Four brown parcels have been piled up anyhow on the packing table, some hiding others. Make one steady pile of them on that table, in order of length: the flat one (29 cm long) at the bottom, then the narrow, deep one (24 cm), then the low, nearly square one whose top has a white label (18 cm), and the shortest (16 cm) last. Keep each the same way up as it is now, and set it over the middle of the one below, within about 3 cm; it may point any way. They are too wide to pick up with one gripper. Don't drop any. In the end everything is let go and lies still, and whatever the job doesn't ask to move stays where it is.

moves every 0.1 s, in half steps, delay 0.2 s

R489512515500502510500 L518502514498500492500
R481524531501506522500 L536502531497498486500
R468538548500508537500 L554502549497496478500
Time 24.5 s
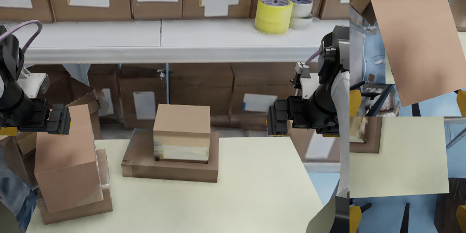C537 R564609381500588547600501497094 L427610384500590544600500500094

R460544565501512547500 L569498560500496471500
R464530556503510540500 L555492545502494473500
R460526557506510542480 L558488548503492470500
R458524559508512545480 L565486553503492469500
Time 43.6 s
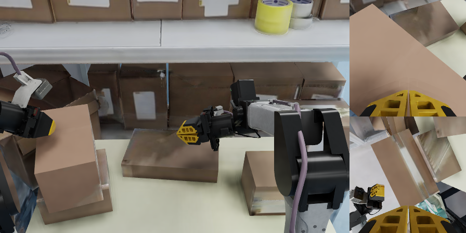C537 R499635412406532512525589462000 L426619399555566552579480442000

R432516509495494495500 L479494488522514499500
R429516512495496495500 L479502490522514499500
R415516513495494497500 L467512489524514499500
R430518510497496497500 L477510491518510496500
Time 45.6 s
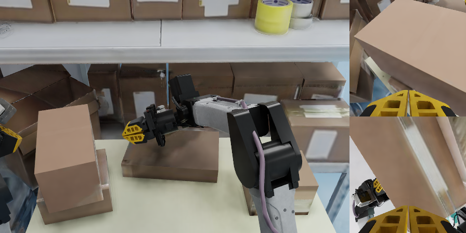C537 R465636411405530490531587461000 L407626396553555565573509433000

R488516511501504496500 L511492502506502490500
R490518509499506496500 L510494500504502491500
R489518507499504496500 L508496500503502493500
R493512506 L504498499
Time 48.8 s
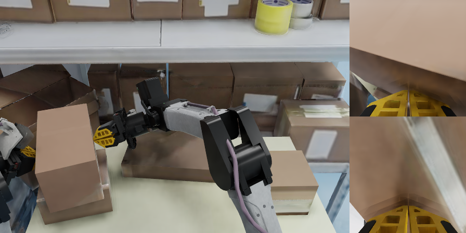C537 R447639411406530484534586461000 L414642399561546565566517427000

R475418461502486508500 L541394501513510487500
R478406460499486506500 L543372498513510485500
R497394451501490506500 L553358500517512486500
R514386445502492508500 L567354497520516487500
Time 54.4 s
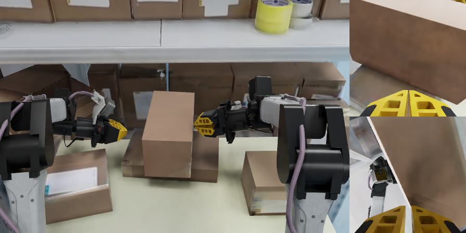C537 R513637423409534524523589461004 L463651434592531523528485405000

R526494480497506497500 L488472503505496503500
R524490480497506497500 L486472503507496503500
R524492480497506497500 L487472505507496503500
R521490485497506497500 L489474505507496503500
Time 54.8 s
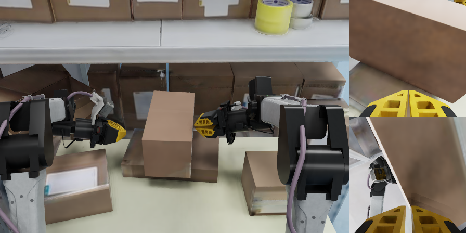C537 R513637423409534524523589460004 L463651433592531522529482406000

R514494491 L493482504505496503500
R504502493 L497492503
R499508496 L499502504
R500506498 L499510504
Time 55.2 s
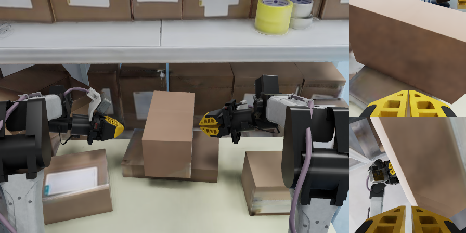C537 R516635421410536526523589460004 L461646433592531524530485406000

L499510502
L499510502
L499510502
L499510502
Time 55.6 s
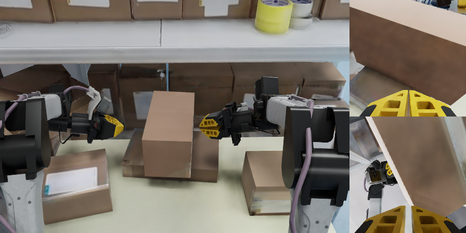C537 R516636420410536526523588458004 L461646433592531524530484406000

L499508502
L499508502
L498506500
L500506500
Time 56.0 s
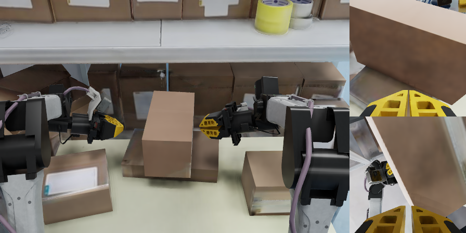C537 R516636420410536526523588458004 L461647433592531525531485406000

L500504500
hold
hold
hold
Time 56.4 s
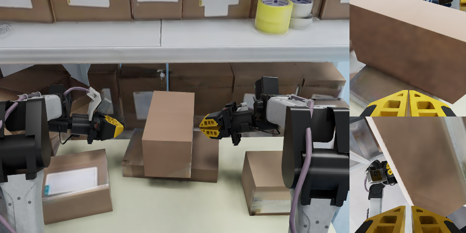C537 R516636420410536526523588458004 L461647433591532525531485406000

R491484490505496497500 L482502494490494494500
R485470479511494493500 L464500486481488488500
R472456466515492486500 L441498477471480482500
R461442456518490481500 L432488471466476477500
R445446449519486477510 L433474466465474473514
R439460448517486476510 L439460465466474469506
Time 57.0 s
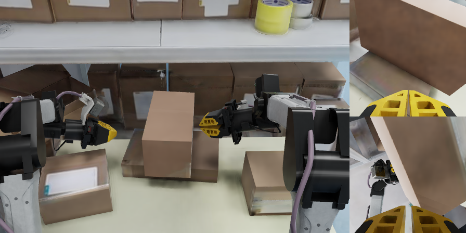C537 R514631417412539527528589464004 L452652431590533530540471413000

R438474455514488472522 L440458464468474466505
R437478459516488472517 L440460464468474466500
R432482462518488471529 L439464467466472467506
R431482467520486473521 L439466467466472467500
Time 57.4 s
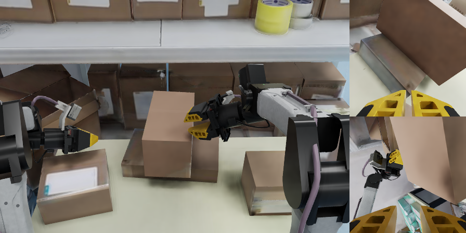C537 R503627409414547522541587473030 L440651426587529539549451428005

R428484471521486475530 L439466467468472466506
R427486476521488477520 L439468469468472466500
R423490479524488478525 L441470466468472466505
R421494479524488480515 L443472466465472465500
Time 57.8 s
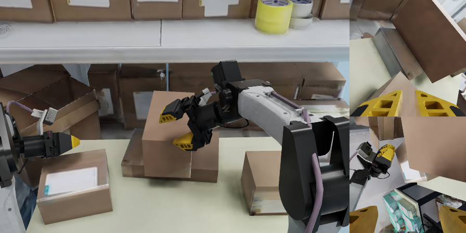C537 R491627403419556517553583483070 L428650421582527549554434447013

R419494486527488482516 L445474466465472465500
R418496492529490483509 L447476465465470463500
R442492507524494488500 L471476472474480469500
R440502514526494488500 L471478474475480471500
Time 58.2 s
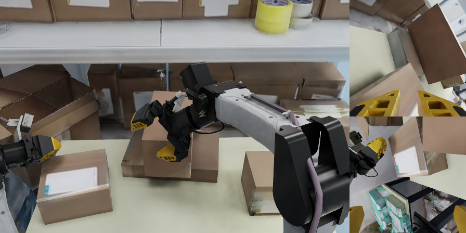C537 R478629395423563513563578494093 L417650417576527559552420470015

R432512518525494486500 L466480475475480471500
R443516519522496489500 L474482477482484475500
R431524514522494489500 L469488472477480472500
R430524516525494486500 L472494469472478469500
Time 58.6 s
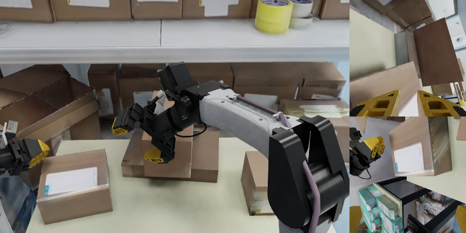C537 R470631393427567513568573503093 L410650413572527564546412486015

R421532520529492483500 L470502466468476466500
R414536518533490482500 L464506467467474464500
R424544526533490482500 L470516468465474465500
R436544535533492482500 L481522470465476465500
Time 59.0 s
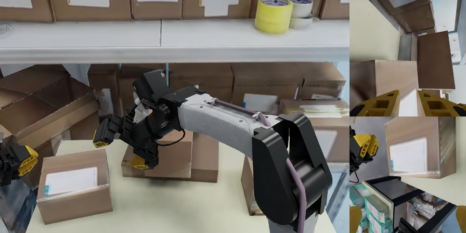C537 R460636390432572514573567513093 L404653409567528569533406505015

R452530540528496487500 L489516480474484475500
R460526540526496490500 L493514487479486482500
R464522539523494493500 L494512491484488485500
R461522538521494495500 L495516489484490485500
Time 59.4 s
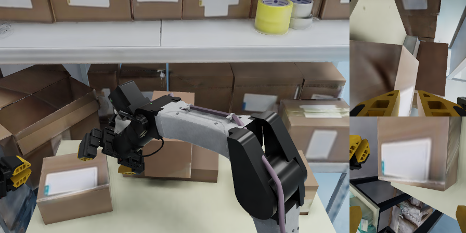C537 R454643391439577517579558521093 L401657404564529571517404524015

R463522533519494496500 L494510491487490489500
R469516526516496498500 L495504497492494494500
R469510526516496500500 L499506496492496494500
R469508528515496501500 L499504496495496495500
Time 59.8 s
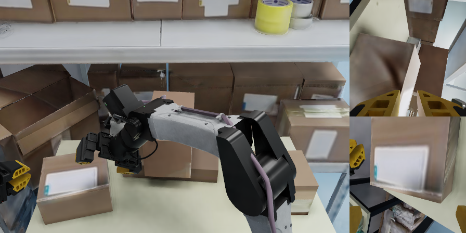C537 R452647394441579518580554526093 L401660403563530572508406532015

R470512530515496501500 L499506496495496495500
R470518530513496501500 L501510494492496494500
R472518529513496501500 L499508494492496494500
R473512527513496501500 L499506496495496495500
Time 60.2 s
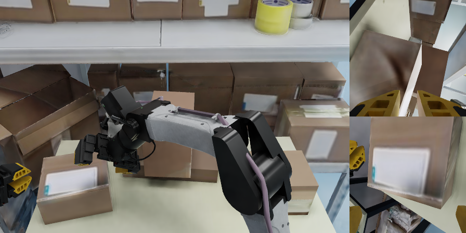C537 R451649395441579519580553529093 L402661402562530572505406535015

R475506524513498501500 L499504496
R477500524511500504500
R477498524511500504500
R477498524511500504500
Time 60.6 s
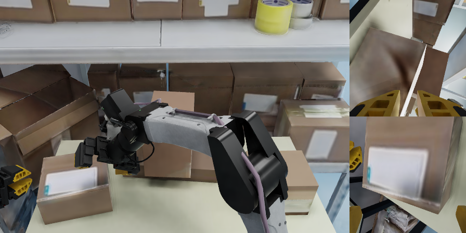C537 R451651395442579518580552531093 L402662402562531572502407537015

R476500522511500504500
R480500519509500502500
R486502509
R493500504
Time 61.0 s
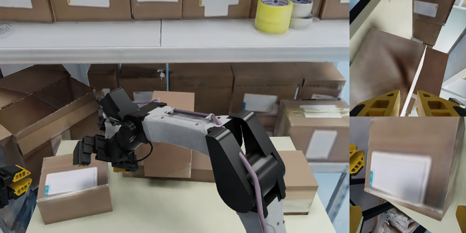C537 R449650397441578521579552532093 L401662402562531572502407538015

hold
hold
hold
hold
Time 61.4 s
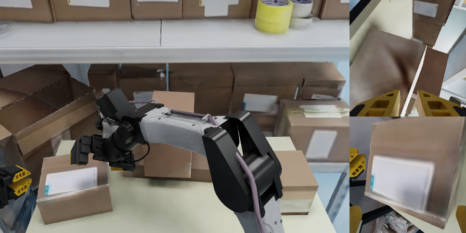C537 R448650398440577522579552534093 L401662402562531572502407538015

R488500511504496501500 L503510497495498495500
R476500522509490504500 L509520494488496491500
R480518537509486504500 L514532491482494484500
R494540546509482502500 L517536492479492482500
R508558535500486502500 L513530495482494484500
